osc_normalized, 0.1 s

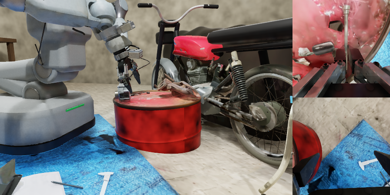R 451 -177 148, 34 20 -92, 0 -98 -21, 101. L 174 384 15, 7 -2 -100, -92 -38 -5, 7. Camera 723 -948 267, -28 94 -19, 96 29 0

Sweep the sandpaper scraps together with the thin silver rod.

[0.000, 0.000, 0.000, 0.000, 0.000, 0.000, -1.00, 0.067, 0.041, 0.004, -0.015, -0.024, 0.201, 1.00]
